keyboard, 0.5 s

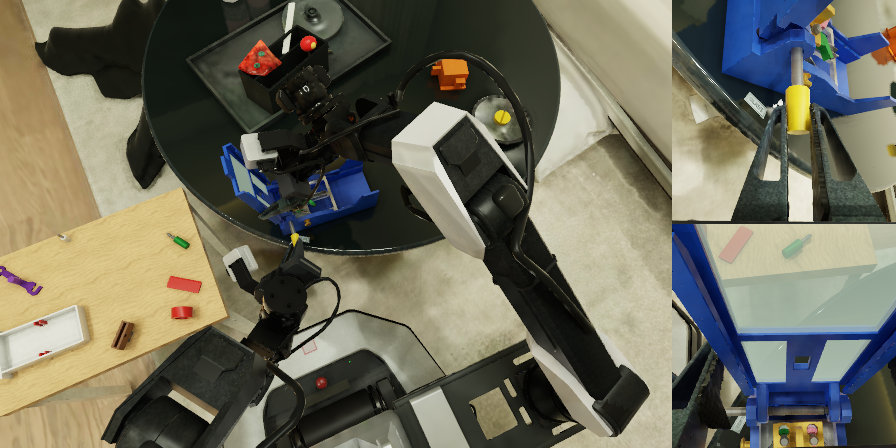R -128 608 279, -78 57 -27, -32 0 95, 84. L -68 681 205, 11 41 91, 68 -70 23, 14. Camera 742, 0 94 34, 100 0 0

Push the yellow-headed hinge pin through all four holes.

R> d1 f1 s1 x13 L> x14
